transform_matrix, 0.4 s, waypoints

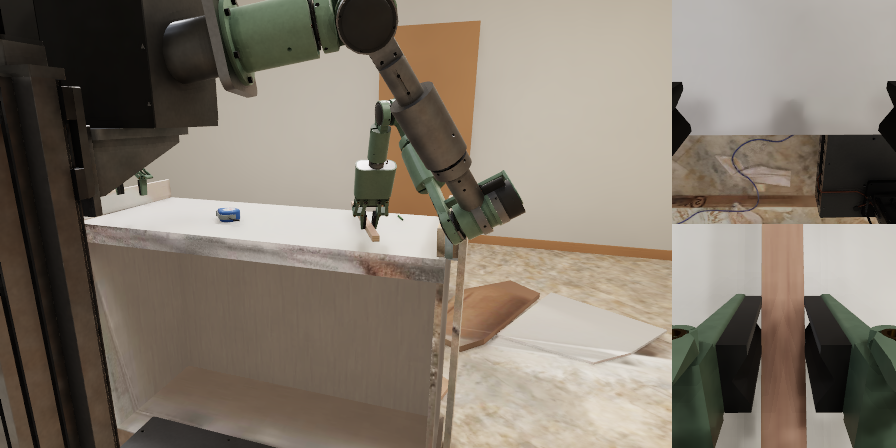R 439 -324 52, 45 19 -87, 38 -93 0, 18. L 406 446 89, 0 -3 -100, 2 -100 3, 75. Camera -641 -582 335, 92 30 -25, 31 -95 0
right matrix: 0.808 0.378 0.452 0.439 0.328 -0.926 0.188 -0.324 0.489 -0.004 -0.872 0.052; gripper: 0.018
left matrix: 1.000 0.016 0.000 0.406 0.016 -0.999 -0.029 0.446 -0.001 0.029 -1.000 0.089; gripper: 0.075

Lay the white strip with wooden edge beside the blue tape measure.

right matrix: 0.800 0.379 0.464 0.440 0.326 -0.925 0.194 -0.324 0.503 -0.004 -0.864 0.074; gripper: 0.000
left matrix: 1.000 0.017 0.000 0.408 0.017 -0.999 -0.029 0.444 -0.001 0.029 -1.000 0.089
